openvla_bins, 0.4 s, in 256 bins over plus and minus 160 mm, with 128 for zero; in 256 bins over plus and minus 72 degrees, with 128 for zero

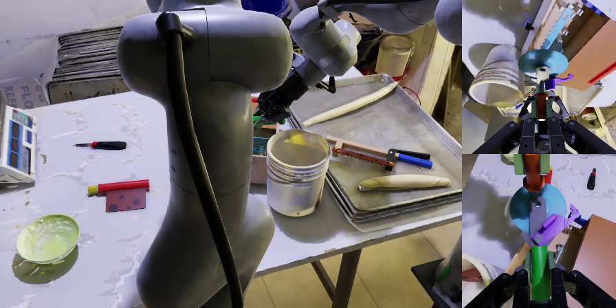R 71 -94 1322, -70 66 27, -33 -63 70, 25. L 0 -149 1236, 43 58 69, -33 -61 72, 14. Camera 966, -1 -77 -64

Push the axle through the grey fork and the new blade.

127 128 129 128 128 128 1 124 135 134 130 128 128 0
